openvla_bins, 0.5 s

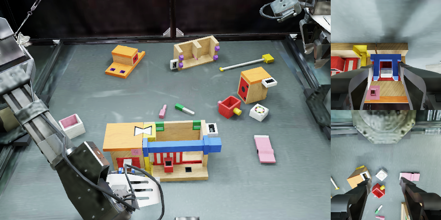R 335 -122 655, 2 72 70, -2 70 -72, 49. L -84 141 633, 1 0 100, -100 3 1, 34. Camera 586, -3 -72 -70

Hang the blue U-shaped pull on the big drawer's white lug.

128 128 128 128 128 128 208 128 121 135 127 128 128 0
